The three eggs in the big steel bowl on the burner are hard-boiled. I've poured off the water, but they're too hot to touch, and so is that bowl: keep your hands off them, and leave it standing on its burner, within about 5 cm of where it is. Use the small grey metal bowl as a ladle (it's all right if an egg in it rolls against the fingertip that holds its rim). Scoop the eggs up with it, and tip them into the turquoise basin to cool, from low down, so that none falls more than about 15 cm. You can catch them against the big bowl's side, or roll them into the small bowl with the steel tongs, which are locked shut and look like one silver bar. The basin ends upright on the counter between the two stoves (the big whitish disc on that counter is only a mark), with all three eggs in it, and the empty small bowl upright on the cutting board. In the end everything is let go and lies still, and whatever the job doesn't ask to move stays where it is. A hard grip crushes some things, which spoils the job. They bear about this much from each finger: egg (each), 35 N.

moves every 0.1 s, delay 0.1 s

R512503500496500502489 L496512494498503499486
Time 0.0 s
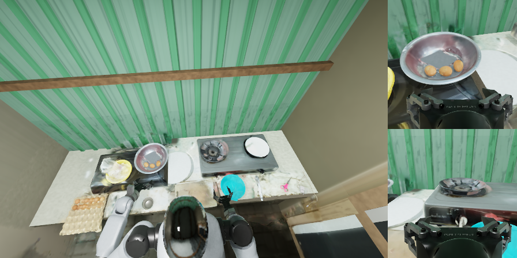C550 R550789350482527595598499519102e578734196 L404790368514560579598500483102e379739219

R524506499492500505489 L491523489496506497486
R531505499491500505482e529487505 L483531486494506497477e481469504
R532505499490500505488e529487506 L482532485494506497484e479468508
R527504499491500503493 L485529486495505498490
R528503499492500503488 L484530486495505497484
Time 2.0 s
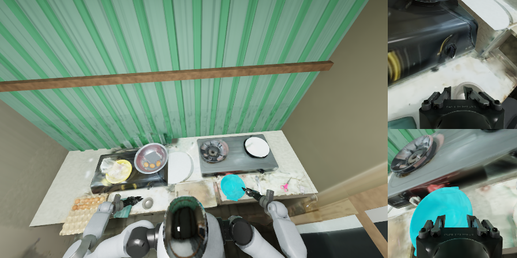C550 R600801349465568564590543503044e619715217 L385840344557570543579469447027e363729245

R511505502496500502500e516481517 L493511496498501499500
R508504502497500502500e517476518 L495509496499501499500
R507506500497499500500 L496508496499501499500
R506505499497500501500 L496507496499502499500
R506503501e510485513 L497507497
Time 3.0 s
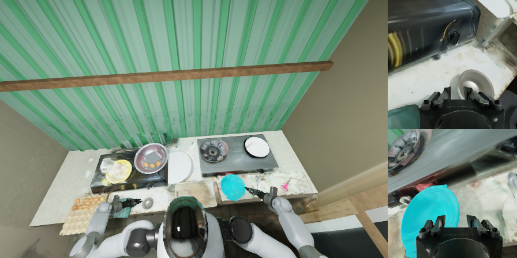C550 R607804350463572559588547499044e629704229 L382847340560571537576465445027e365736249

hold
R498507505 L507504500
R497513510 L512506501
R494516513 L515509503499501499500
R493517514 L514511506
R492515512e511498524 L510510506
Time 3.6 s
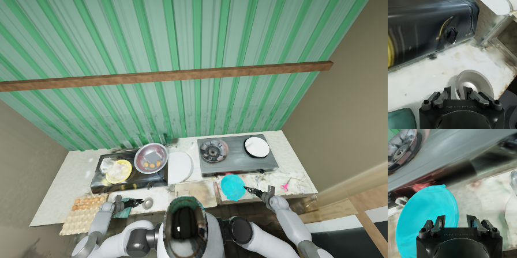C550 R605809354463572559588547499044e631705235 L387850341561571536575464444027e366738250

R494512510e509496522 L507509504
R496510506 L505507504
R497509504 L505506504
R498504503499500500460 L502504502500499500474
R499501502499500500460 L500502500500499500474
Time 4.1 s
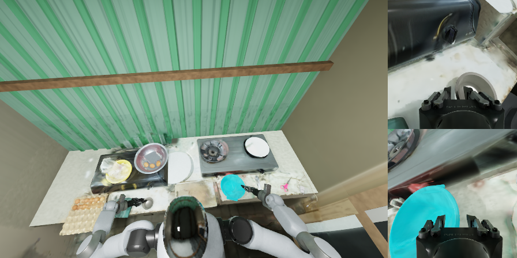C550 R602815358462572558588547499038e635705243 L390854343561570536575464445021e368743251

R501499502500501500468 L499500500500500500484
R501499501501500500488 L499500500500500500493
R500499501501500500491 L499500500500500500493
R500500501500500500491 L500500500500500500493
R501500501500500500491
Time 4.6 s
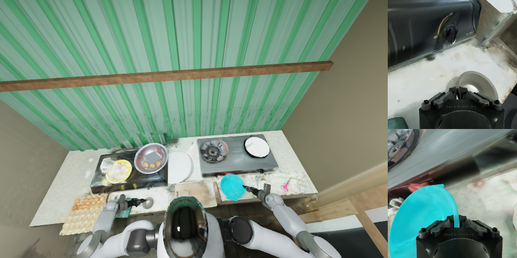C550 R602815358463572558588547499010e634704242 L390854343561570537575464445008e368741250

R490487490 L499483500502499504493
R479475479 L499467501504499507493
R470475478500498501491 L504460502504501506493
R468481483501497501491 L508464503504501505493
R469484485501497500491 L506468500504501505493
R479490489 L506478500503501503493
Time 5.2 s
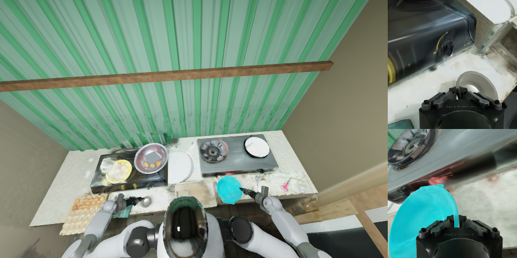C550 R591805350461572557588547501010e630703231 L388840344552574542580476445008e362726244

R476492492500498501491 L505478502503500503493
R470493492500498500491 L503473502503500505493
R463492490500497500491 L504467504504500506493
R474494493 L505477504503500503493
R474496494 L506478504503500503493
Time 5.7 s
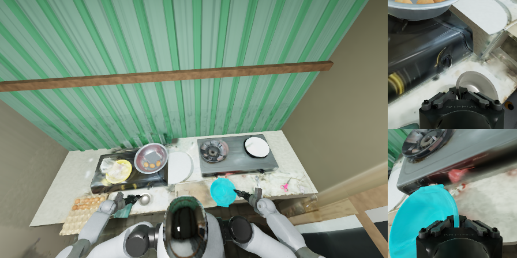C550 R578801346459572556588547504010e628702228 L389827345545576547582485445008e361716237

R469497495500499500491 L502473506503500505493
R459495494500497502491 L505467509504500505493
R472496497 L504477507503500503493
R473497498e503508506 L505479508503500503493
R468498500e506510513 L502475510503500505493
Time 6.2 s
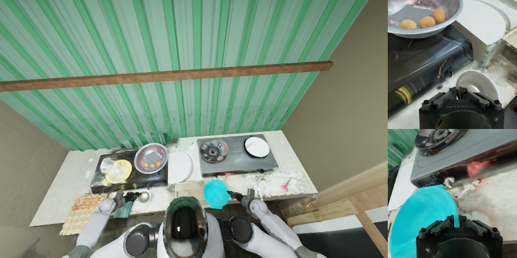C550 R564800343458572555588547505010e629703230 L389816348539577551583494445008e364715229

R458495500 L504469513504500506493
R470497499 L504479509503500504493
R471497501 L506480510503500503493
R468499504 L503477513503499505493
R459497503 L505472518505500506493
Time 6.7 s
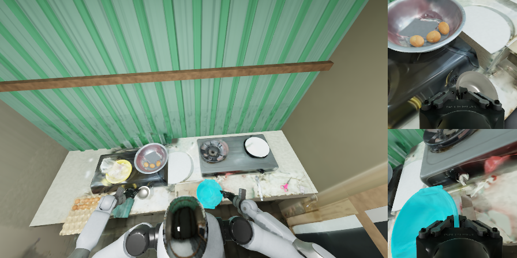C550 R550800344459572556588547504010e633705241 L390804353531578555584504447008e366715226

R471498500 L504481513503501504493
R472498502499499500491 L504482514503500504493e495491507
R468499507499502500491 L503479520504499505493e493489511
R460498506 L507476521504501505493
R474502499500497498491e480467607 L505484514502501504493
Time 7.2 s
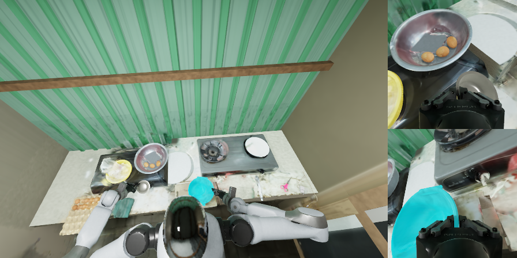C550 R534798349460571557587549501010e638700278 L391794361523577560584515448008e364713229

R473502500500498498491 L504485517503500504493
R470502508499502500491 L505483522504499505493
R460498511500500501491e471519557 L507480525504500506493e490487522
R474500507e483518530 L506487516502501503493e492485517
R475499511500502501491 L505489517502500504493
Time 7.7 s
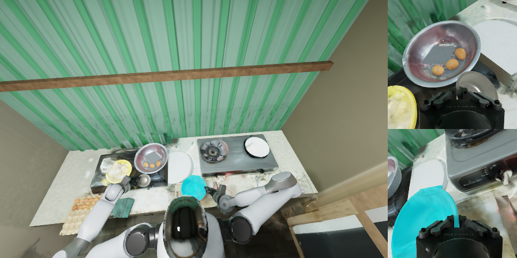C550 R520798352462572558588547500010e625696320 L392785371516575564583525450008e360710237

R473500517500504500491 L503489523503499505493
R465497521501503501491 L508485528504501506493
R477499513e482516520 L504491517502500504493
R479498517501503501491e484516515 L504492518502500503493
R478500523500505500491 L504492524503499505493
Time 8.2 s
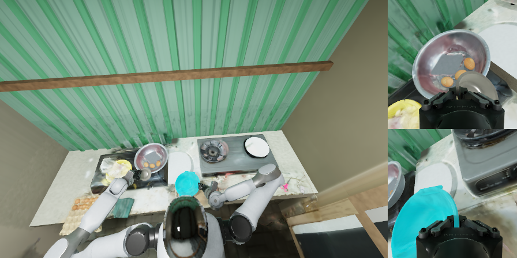C550 R509798360466572560588547494010e613703334 L394780382510573568581534452008e357706247

R472498528501505500491 L505489529504500506493
R481498519501504501491 L504494518502500504493
R484499520500504501491 L502495520502499504493
R485501527500506500491 L503495525503499505493
R480498535501507500491 L505493530504500506493
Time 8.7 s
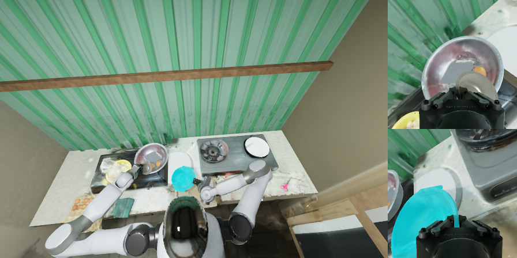C550 R500798371472573562587547485010e602707343 L395776394502570572578543456008e355701261

R486500522500504500491 L502497519502500504493
R489499524501505501491e488509506 L502499518502500504493
R491503530500507500491 L502499525503499505493
R488502536501508501491 L506498530503499506493
R492501525501505501491 L502500519502499504493
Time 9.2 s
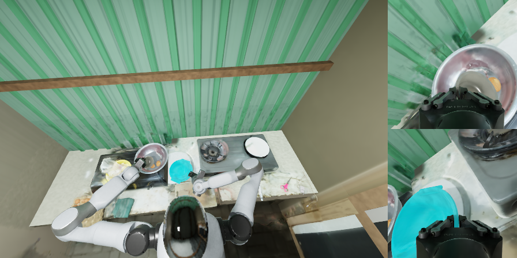C550 R493799386479573565585547476010e593711348 L397774407495565576575553459008e356694276

R496504524500505500491 L503500520502500504493
R497508530500507500491 L502502527503499505493
R497508537501509500491 L505501532504500506493
R498506524500506500491 L501502520502500504493
R499513520500505500491 L502507521502499504493e512489529
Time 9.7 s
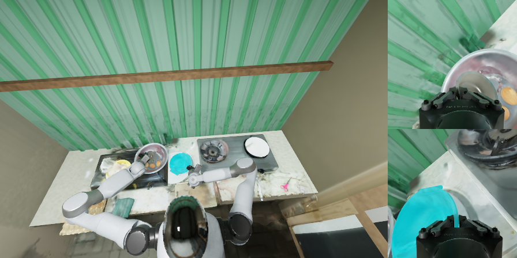C550 R492801400487572568581547466010e586714351 L399774420489561578570561462008e360691292

R501522519500506500491e487514502 L503511527504498505493e517489538
R502524518500506500491 L504511526503500506493
R500514512500504500491 L498509514501499504493
R499509505 L498512507501499503493
R498507502 L500515505502500503493
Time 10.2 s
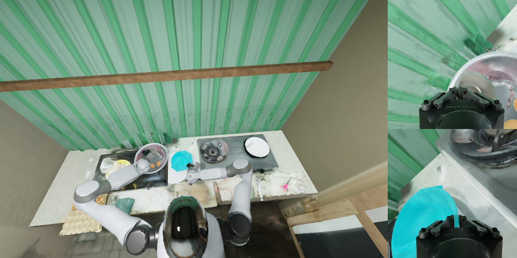C550 R492809408493573568578547459010e582720351 L400779430484556581566568466008e367688306

R499508500 L501515503502500503493e510497517
R499507500 L500513502e510495515
R499506500 L500509503501500502493
R499505500 L499506503501500502493
R499504499 L500509501500500502493
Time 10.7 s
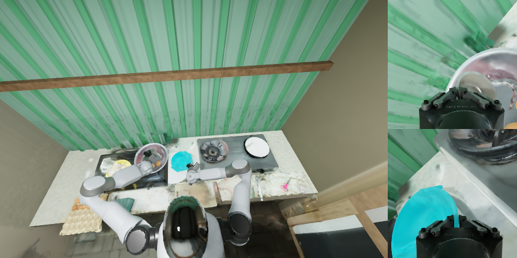C550 R492812408492573568578547459010e581721352 L400784432481553582563571469008e370688312

R499504499 L501508502
R499505499 L501508502501500502493
R499505499 L500505502e507498509
R500504498 L501503501e505496506
R500503498
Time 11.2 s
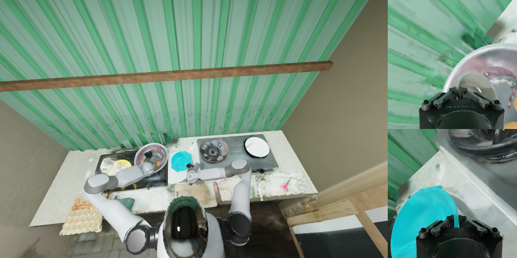C550 R492813409492572568578547459010e580721352 L400788432480552583561573469008e372689315

R500503498
R500503498
R500503498
R500503498
R499502498
R499501499
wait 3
R500500500500500500535 L501510500
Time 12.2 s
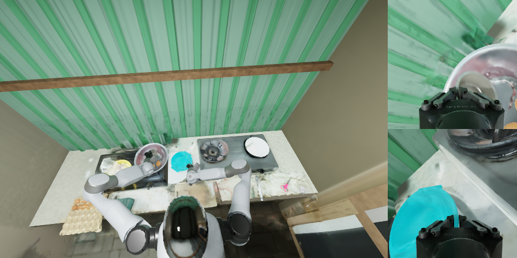C550 R492814409492573568578547459010e580721352 L400788432480552583561573469008e373689316

R500500500500500500535 L502519500
R499499501500500500528 L504529497
R499498501500500500510 L505530497
R501489494499496498500 L509524492
R502479486497492495500 L511515488
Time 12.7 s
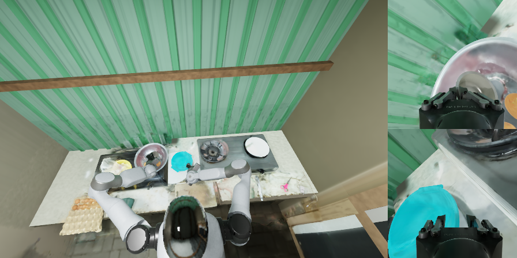C550 R492814407492574567579545460043e580720352 L402798432479552583561573470008e376693320

R506470485499493494500 L512507485
R508466487500495495500 L511504483e502496502
R508467486500496495500e504465503 L508502482e501494501
R512466492501498495520e505467501 L511501486499501498493
R515465496502498495520 L514501490498500495493
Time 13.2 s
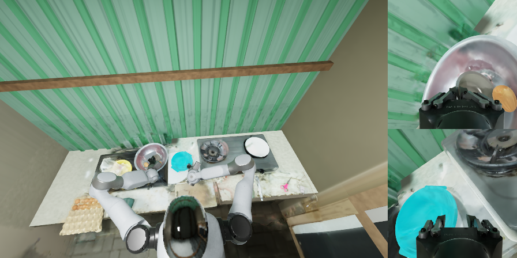C550 R496800400493576564587536466047e584706353 L406801425479552583561573470008e376694321

R517466498502499495514 L513500492498500495493
R511478500502500497500 L510499496499500496493
R514480502501500498521e514490494 L506499497497500494493
R523476504501500497520e521488490 L505499498496500491493e495490492
R524469508502500497514 L504496500496500490493e494490490
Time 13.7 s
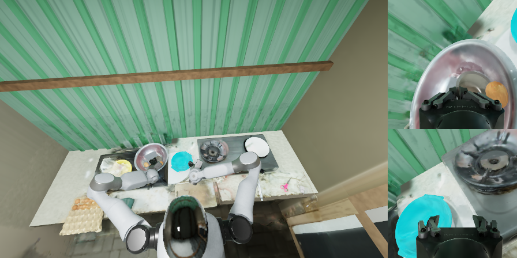C550 R503787399498575566590530468075e589696351 L410801422484557581568565467008e374692318

R514480505 L502499499497501494493
R517482506501500498519 L499499500497500494493
R525480507501500497518 L500499500496500491493
R530476511502501497513 L498496502496499490493
R519485507 L498496503498499494493
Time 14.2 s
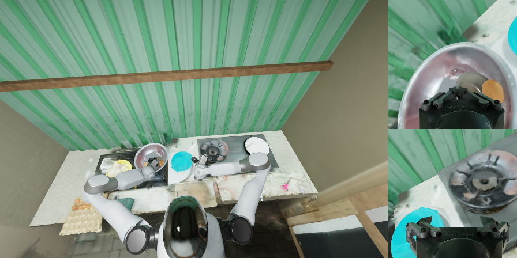C550 R514776402501574567592526469100e598688346 L411802421494565576577552462008e371689314

R519486508501500498500 L500494503498500494493
R526484509501500497500 L501494500496500491493
R532480513502501497500 L498491502496499490493
R520487508 L499494503498500494493
R521489508 L498488503499500497493
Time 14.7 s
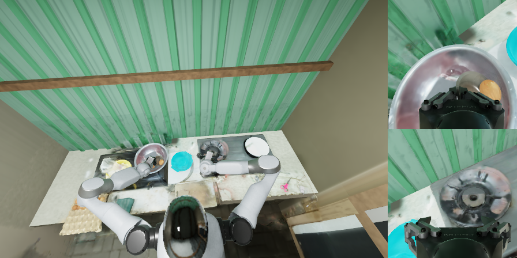C550 R526769407505573568593522470102e606684338 L411800421503570572583538459008e368688309

R527488509500500498500 L498481502498500496493
R532486512 L498476503499500496493
R521489509 L500483503
R520493507501501500500 L499486502
R519495505 L498486501
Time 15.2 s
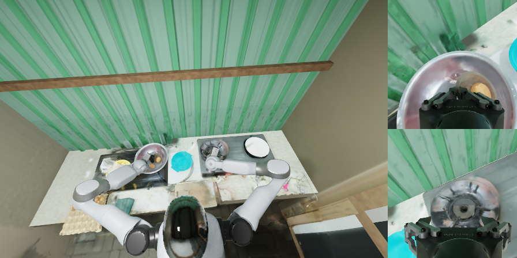C550 R537764411506573569593520470102e614682331 L409792422506571570585534459008e366685305

R519495505 L497484503
R514495504501500499500 L498488502
R512496504 L499490502
R510497503 L500492501
R509497503 L500492501
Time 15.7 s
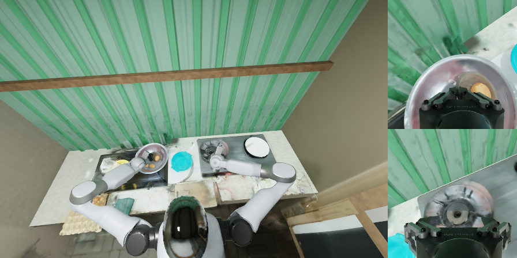C550 R544763412507572569594519470102e619682326 L408786423506571570585533459008e365684302

R509496503 L500492501501500501493
R509496503 L500492501
R509497504 L501493501
R506498503 L500495501
R503498502 L501497501
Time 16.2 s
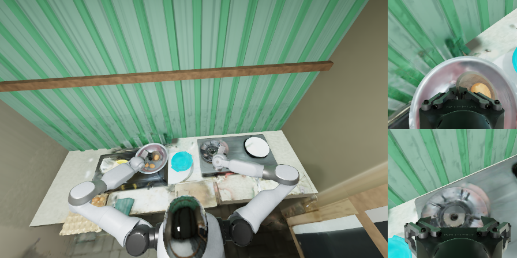C550 R547762413507572569594519470102e621683323 L407783423505571570584535459008e365683301

R501498501 L501498500
R501498501 L501498500
R501498501 L501498500
R501498501 L502499500
hold
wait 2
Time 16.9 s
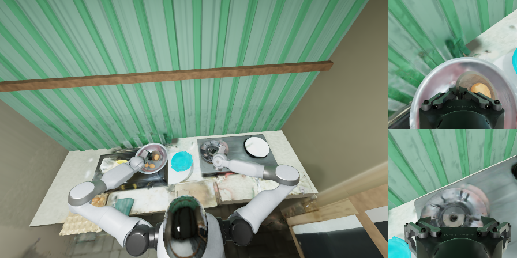C550 R548762414507572569593519470102e621683323 L407783424506571571584535459008e365683301

hold
L514496502501503503493
L528491505503506507493
L529491505503506505493
L528494503503506505493
L529494504504506508493
L538494502504508508493
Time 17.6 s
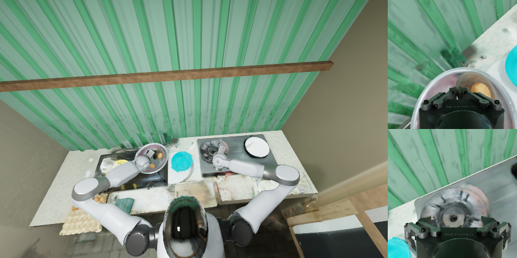C550 R548761414507572569593519470102e621682323 L418779426505567574577545454008e369680307

L526496501503505505493
L524498501503505505493e514491516
L530498502504507507493e518490520
L537497502505508507493
L524499501503505505493
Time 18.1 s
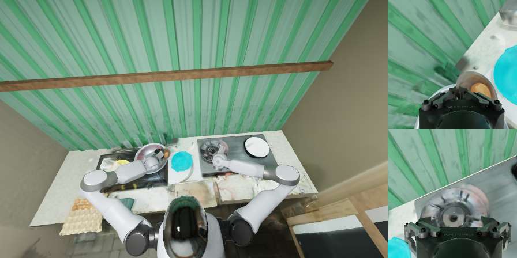C550 R548761414507572569593519470102e621682323 L434776428506562578565558450008e376677316

L525503500503505505493
L530502502506506507493
L538504500506508507493
L525503499503506504493e518496516
L524505499505505505493e520498517
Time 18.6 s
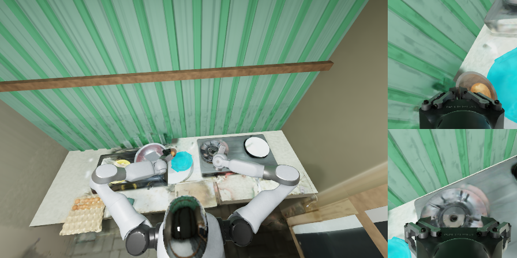C550 R548761414507572569593519470102e621682323 L450776429509556583552568449008e385677326

L527507500508506509493
L528511496506507508493
L520511495508506509493
L519510494512506511493
L521516489513507512493
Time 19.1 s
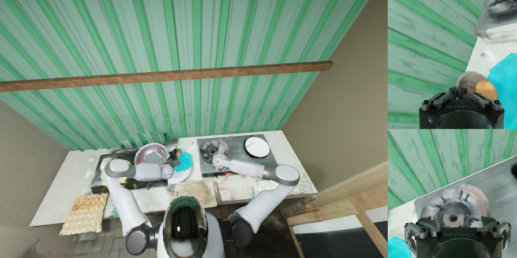C550 R548761414507572569593519470102e621682323 L462778429510543590536582456008e396680336

L519518487513507512493
L515521487513506511493e533524520
L512521488513506511493e533526518
L509523488514507511493
L505523488515507511493
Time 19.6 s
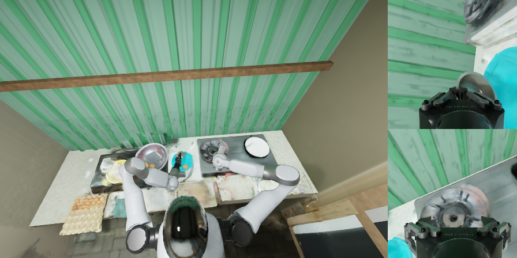C550 R548761414507572569593519470102e621682323 L473785422516521596513596477008e410692345

L500517492508503507493
L498507499
L493485504498499499493
L487472503494499498493
L482473504495500498493
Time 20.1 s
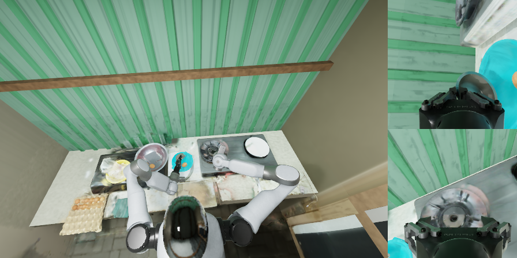C550 R548761414507572569593519470102e621682323 L472787420518516597506598483008e413698346

L483487502496500498493
L483497500496499499493
L487495501
L489496501498500500493
L491498501
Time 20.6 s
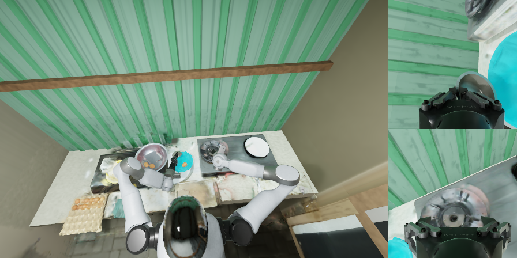C550 R548761414507572569593519470102e621682323 L464781422518521596509597477008e406686342

L492496502499500500493
L492498501498500500493
L491497501
L492497501499500499493
L495500500
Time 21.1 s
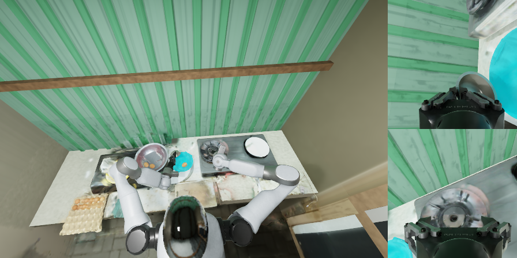C550 R548761414507572569593519470102e621682323 L461779423519523595510596474008e403682340

L497500500
hold
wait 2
L488491502497499499493
L477480504494499497493
L468481506495499496493
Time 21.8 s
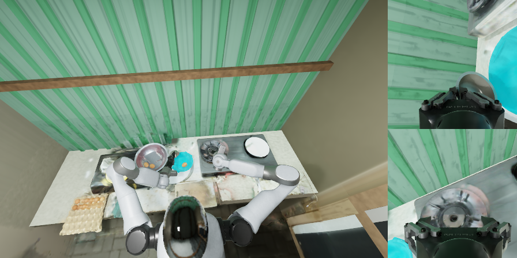C550 R548761414507572569593519470102e621682323 L457777423519527594512595470008e400678338

L465493505495499496493
L462500505494498496493
L476497505497498498493
L476500506498499498493e484498486
L470505505495499496493e480499482
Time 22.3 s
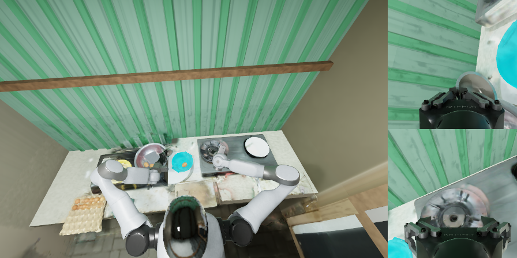C550 R548761414507572569593519470102e621682323 L443774425520534592519591463008e391669328

L458504508495497496493
L475500507498499498493
L474503506497499498493
L470507506495499496493
L459507508495497497493
